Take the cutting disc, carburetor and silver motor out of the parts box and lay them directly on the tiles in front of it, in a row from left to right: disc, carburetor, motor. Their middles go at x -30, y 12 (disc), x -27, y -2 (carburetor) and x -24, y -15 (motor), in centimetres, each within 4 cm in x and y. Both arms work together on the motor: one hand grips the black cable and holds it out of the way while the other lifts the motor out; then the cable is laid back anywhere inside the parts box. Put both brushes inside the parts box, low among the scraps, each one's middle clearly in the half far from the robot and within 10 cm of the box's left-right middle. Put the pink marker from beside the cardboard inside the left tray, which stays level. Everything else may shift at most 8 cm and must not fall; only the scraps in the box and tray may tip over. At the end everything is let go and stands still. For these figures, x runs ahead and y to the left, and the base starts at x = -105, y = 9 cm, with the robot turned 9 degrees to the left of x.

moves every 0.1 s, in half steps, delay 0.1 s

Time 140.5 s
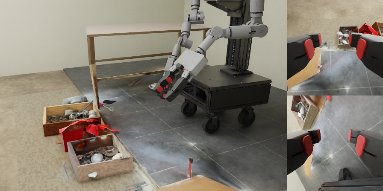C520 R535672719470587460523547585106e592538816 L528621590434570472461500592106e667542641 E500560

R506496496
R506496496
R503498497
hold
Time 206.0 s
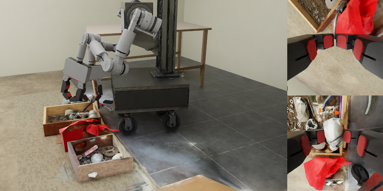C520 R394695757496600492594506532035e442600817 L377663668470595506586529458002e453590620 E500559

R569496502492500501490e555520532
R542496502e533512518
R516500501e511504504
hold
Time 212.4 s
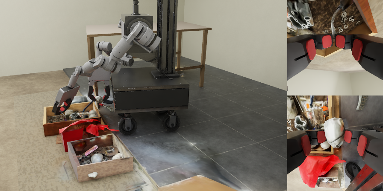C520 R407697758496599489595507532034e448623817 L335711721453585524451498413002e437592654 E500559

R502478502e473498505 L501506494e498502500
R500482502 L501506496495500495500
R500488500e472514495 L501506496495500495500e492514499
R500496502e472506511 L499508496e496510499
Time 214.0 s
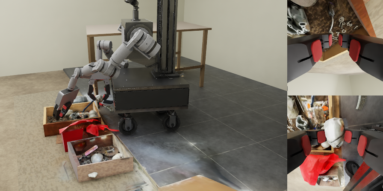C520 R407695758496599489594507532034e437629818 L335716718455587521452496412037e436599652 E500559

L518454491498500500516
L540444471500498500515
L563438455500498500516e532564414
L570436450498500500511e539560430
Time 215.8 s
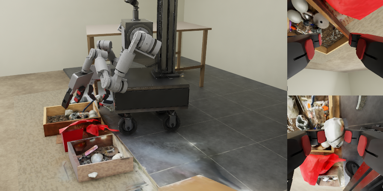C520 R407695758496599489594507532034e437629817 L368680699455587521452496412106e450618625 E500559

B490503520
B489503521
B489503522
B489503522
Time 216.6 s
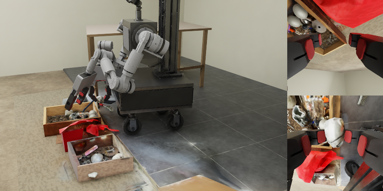C520 R411695751497599489592507539034e436629812 L375680690454587517459496409106e462618622 E500559

B489503522
B489503523
B488503523
B488503523
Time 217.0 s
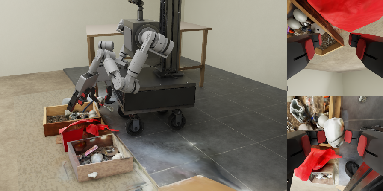C520 R413695748498599488590507542034e436629810 L380680685453587516462496408106e469618621 E500559

B488503522
B489503522
B489503522
B489503523
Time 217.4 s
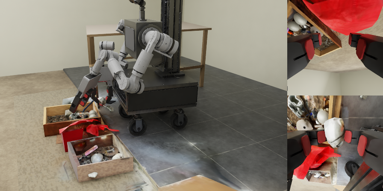C520 R416695744498599488589507546034e436629807 L385680680452587514466496406106e477618620 E500559

B489503523
B489503523
B489503522
B489503522
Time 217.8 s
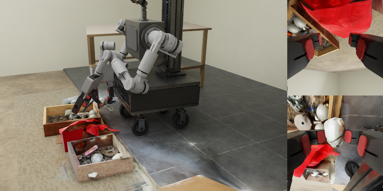C520 R418695741499599488587507549034e436629805 L390680676452587512470496405106e484618619 E500559

B489503522
B489504522
B489504523
B489504523
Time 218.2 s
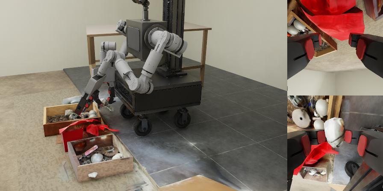C520 R421695737499599488585507553034e436629802 L395680671451587510473496404106e492618618 E500559

B489503522
B489503522
B489503522
B489503522
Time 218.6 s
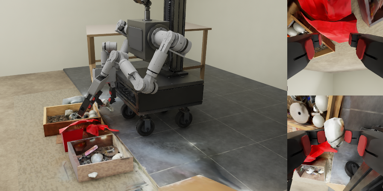C520 R424695734499599488583507556034e436629799 L401680667451587508477496403106e499618618 E500559

B489503523
B489503523
B489503523
B489503522
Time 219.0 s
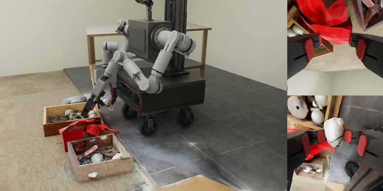C520 R427695731500599488580507559034e437629797 L407680663451587506481496402106e507618618 E500559

B489503522
B489504522
B490504522
B490504522
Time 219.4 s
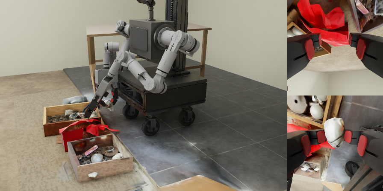C520 R430695728500599488578507562034e437629794 L412680660451587504485496401106e514618618 E500559

B490503523
B489503523
B489503523
B489503523
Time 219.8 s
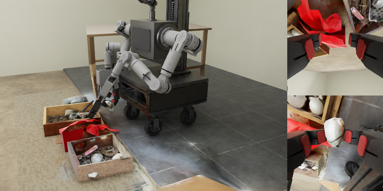C520 R433695725501599488575507565034e438629791 L418680656450587502489496401106e521618618 E500559

B489503522
B489503522
B489503522
B489503522
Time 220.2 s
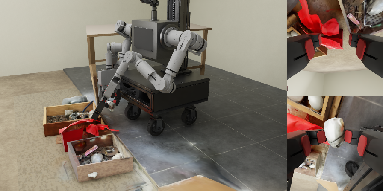C520 R436695723501599488573507568034e439629789 L424680653450587500492496400106e529618619 E500559

B489503523
B489503523
B489503522
B489502522
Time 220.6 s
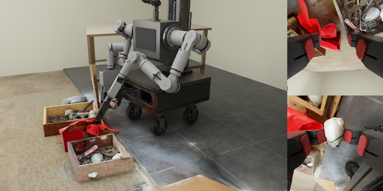C520 R440695720502599488570507571034e440629786 L430680650450587498496496400106e536618620 E500559

B489502522
B489502522
B489502523
B489501523
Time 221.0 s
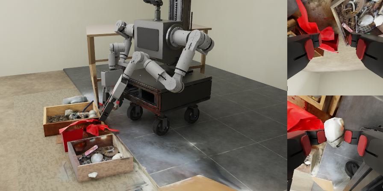C520 R443695717502599488567507574034e441629783 L437680647451587497500496400106e544618621 E500559

B489501523
B489501522
B489501522
B489501522
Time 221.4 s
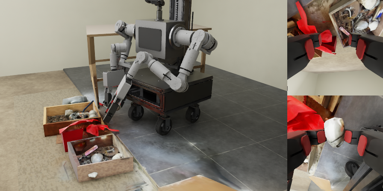C520 R447695715503599489564507576034e442629781 L443680644451587495504496400106e551618623 E500559

B489500522
B489500522
B488500523
B488501523
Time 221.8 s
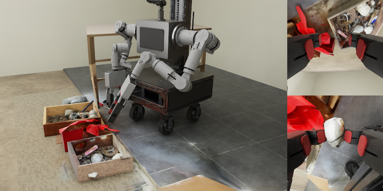C520 R451695713503599489561507579034e443629778 L449680642451587493508496400106e558618625 E500559

B488501523
B488501522
B489501522
B489501522
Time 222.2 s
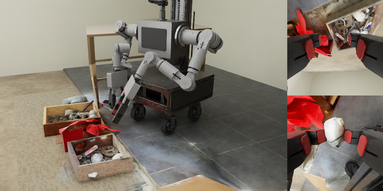C520 R455695711504599489558507581034e444629776 L456680640451587491512496401106e565618627 E500559

B489501522
B488501523
B488501523
B488501523
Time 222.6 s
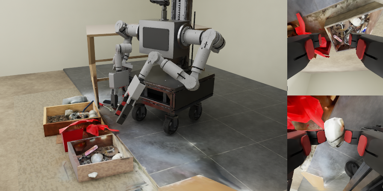C520 R458695709504599489555507583034e445629774 L463680638452587489516496401106e572618629 E500559

B488501522
B489500522
B489500522
B489501522
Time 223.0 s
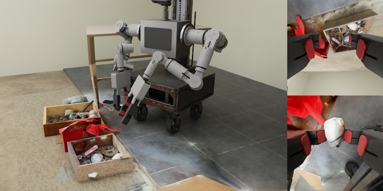C520 R462695707504599489552507585034e447629771 L469680636452587487520496402106e579618632 E500559

B488501522
B488501523
B488501523
B488501523
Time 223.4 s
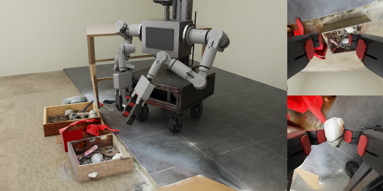C520 R466695705505599489548507587034e448629769 L476680635453587485523496403106e586618635 E500559

B488501522
B488501522
B488501522
B489501522
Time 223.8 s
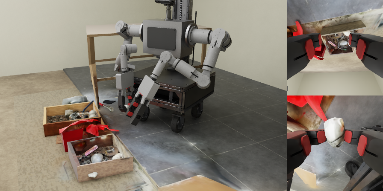C520 R470695704505599489545507589034e450629767 L483680634453587483527496404106e593618639 E500559

B489501522
B489501523
B488501523
B488501523
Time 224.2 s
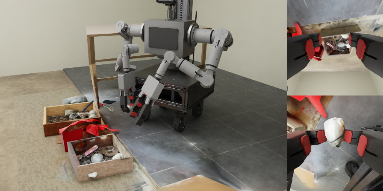C520 R474695703506599490541507591034e451629765 L490680634454587482531496405106e599618642 E500559

B488501523
B488501522
B491501516
B494500511
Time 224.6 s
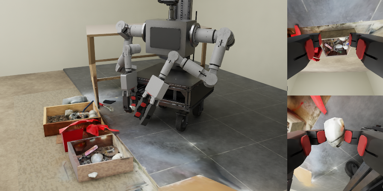C520 R478695702506599490538507592034e453629763 L496680633455587480535496406106e605618646 E500559

B496500506
hold
hold
hold
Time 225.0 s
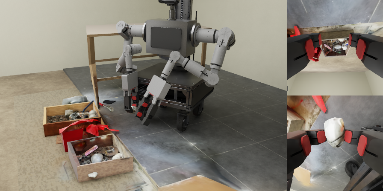C520 R480695701506599490537507593034e454629762 L499680633455587479536496407106e608618647 E500560

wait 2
Le507484475
Le512466454
Le512460449
hold
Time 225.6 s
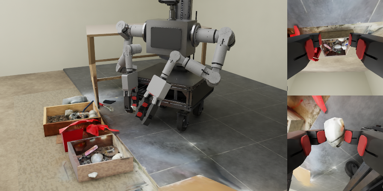C520 R480695701506599490537507593034e454629762 L498679633455587479536496407106e609615643 E500560

hold
L504504502
hold
hold
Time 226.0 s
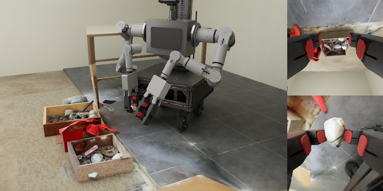C520 R480695701506599490537507593034e454629762 L499679633455587479536496407106e609613641 E500560

hold
hold
hold
hold
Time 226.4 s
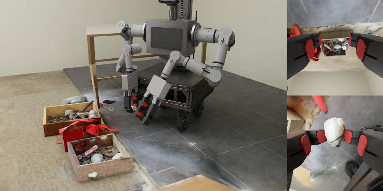C520 R480695701506599490537507593034e454629762 L499679633455587479536496407106e609611640 E500560

hold
L495460496504500495500
L492418493506500490500
L485400495504500491500e419446507
L487402498506500490500e420442513
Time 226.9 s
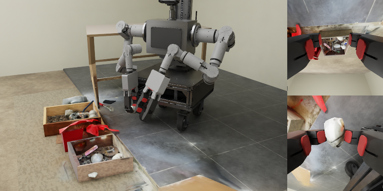C520 R480695701506599490536507593034e454629762 L498669631459589481537497407106e602603638 E500560

L488404500506500490500
L489402497505502488500
L489402497505502488500
L486400496504500491500
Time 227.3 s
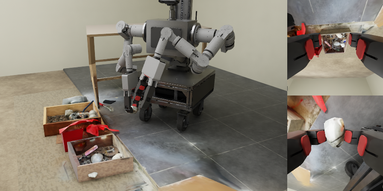C520 R480695701506599490536507593034e454629762 L496648630467593484537497407106e587586639 E500560

L488400495506500490500e463372500
L488400495505502488500e470358508
L486400499504502491500
L490402499503502501500
